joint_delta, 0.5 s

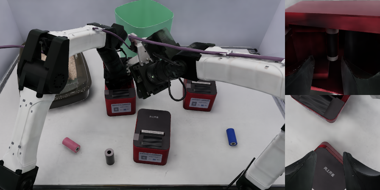R joints 47 88 69 -29 5 7, 285 -24 172, 54 42 -73, 60 -80 -1, 42. L joints -27 132 111 -58 15 57, 420 82 53, 6 -31 -95, -99 -10 -3, 38. Camera -243 3 699, 69 -2 -72, -1 -100 2

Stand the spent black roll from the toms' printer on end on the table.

R500500500500500500501 L496527487508493497501
